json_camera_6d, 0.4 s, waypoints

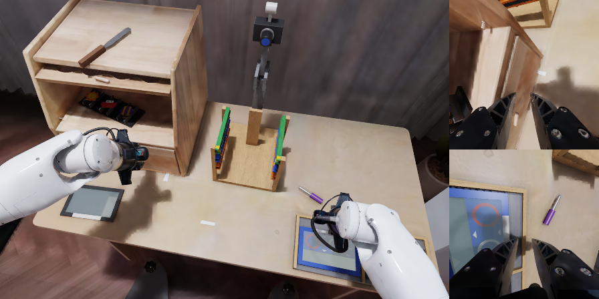R 314 205 831, 7 25 97, 18 -96 23, 25. L -249 27 851, 19 7 98, 10 99 -9, 23. Camera 861, 0 -56 -83
{"right": {"position": [0.314, 0.205, 0.831], "rotation": [-0.982, -0.157, 0.107, 0.178, -0.956, 0.231], "gripper": 0.025}, "left": {"position": [-0.249, 0.027, 0.851], "rotation": [0.976, -0.116, -0.182, 0.101, 0.991, -0.087], "gripper": 0.023}}

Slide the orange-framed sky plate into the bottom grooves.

{"right": {"position": [0.314, 0.205, 0.831], "rotation": [-0.982, -0.158, 0.106, 0.179, -0.957, 0.231], "gripper": 0.024}, "left": {"position": [-0.285, 0.041, 0.866], "rotation": [0.739, -0.665, -0.106, 0.654, 0.746, -0.124], "gripper": 0.024}}
